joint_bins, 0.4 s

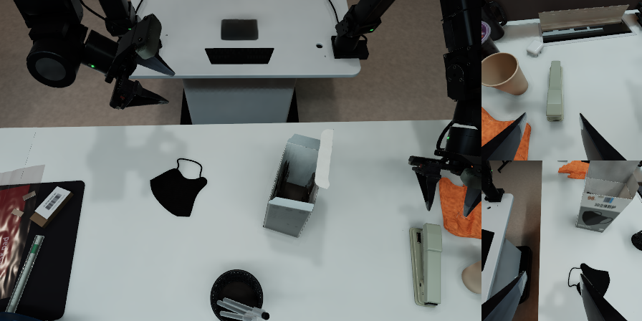R joints 5 93 86 -71 -51 -76, 316 -139 227, 4 79 -61, 100 -7 -2, 63. L joints 15 107 77 -8 20 16, 518 380 124, 77 -13 -63, -17 -99 1, 63. Camera 729 -4 707, -47 0 -88, 1 100 0

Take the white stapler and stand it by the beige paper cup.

128 128 128 128 128 128 185 129 120 133 116 129 129 185
